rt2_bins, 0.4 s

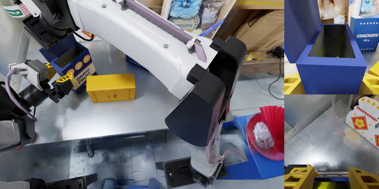R 410 159 235, 48 48 -73, 70 -71 0, 40. L 355 162 128, 74 -67 -8, -67 -74 0, 49. Camera 59 -8 551, 40 -15 -91, -16 -98 9

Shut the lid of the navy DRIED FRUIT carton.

0 128 129 128 129 129 128 170 128 128 128 128 128 128 148
